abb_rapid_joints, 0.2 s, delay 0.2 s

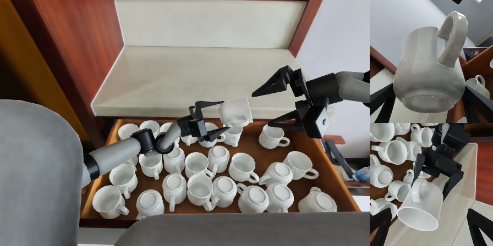R joints -67 91 -71 -124 -23 -43 -14, 382 -138 343, 26 73 -63, 28 57 77, 88. L joints -22 39 -50 -98 -14 -45 -3, 450 -64 258, 20 -96 19, -60 -27 -75, 73. Torso joints 703. Base. Camera 64 57 624, 70 -2 -72, -1 -100 1
T_ROB_R: MoveAbsJ [-67.3,91.1,-70.5,-123.7,-22.5,-42.6,-14.4], vmax, fine, tool0;
T_ROB_R: g_MoveTo 87.8;
T_ROB_L: MoveAbsJ [-21.6,38.6,-49.6,-97.9,-14.0,-45.4,-2.8], vmax, fine, tool0;
T_ROB_L: g_MoveTo 72.6;
Set_torso [702.6];
Set_base [0.0,0.0,0.0];

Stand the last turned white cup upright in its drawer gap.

T_ROB_R: MoveAbsJ [-67.6,90.3,-70.5,-124.7,-22.3,-41.4,-14.8], vmax, fine, tool0;
T_ROB_L: MoveAbsJ [-18.3,37.6,-47.4,-97.1,-12.1,-48.8,-0.8], vmax, fine, tool0;
T_ROB_L: g_MoveTo 32.3;
